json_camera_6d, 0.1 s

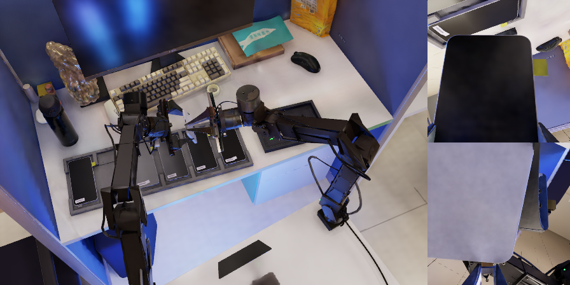R -69 -43 1135, -98 19 4, 19 98 -9, 11. L -76 -47 1226, 77 -2 64, -18 -96 19, 76. Camera 1209, -1 -52 -86
{"right": {"position": [-0.069, -0.043, 1.135], "rotation": [0.051, 0.078, 0.996, 0.187, 0.979, -0.086], "gripper": 0.011}, "left": {"position": [-0.076, -0.047, 1.226], "rotation": [-0.609, 0.264, 0.748, -0.180, -0.964, 0.194], "gripper": 0.076}}

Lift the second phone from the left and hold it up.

{"right": {"position": [-0.070, -0.044, 1.139], "rotation": [0.071, 0.179, 0.981, 0.187, 0.964, -0.189], "gripper": 0.000}, "left": {"position": [-0.077, -0.047, 1.226], "rotation": [-0.610, 0.264, 0.747, -0.182, -0.964, 0.192], "gripper": 0.062}}
